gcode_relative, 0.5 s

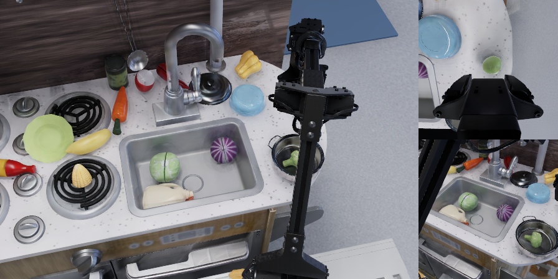R 401 -157 71, -1 -2 -100, 8 -100 2, 49. Camera -253 166 862, 58 -12 -80, -21 -98 0

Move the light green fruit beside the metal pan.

G91 G1 X9.2 Y-8.1 Z-8.5 A0.1 B-1.0 C7.5 S50.0
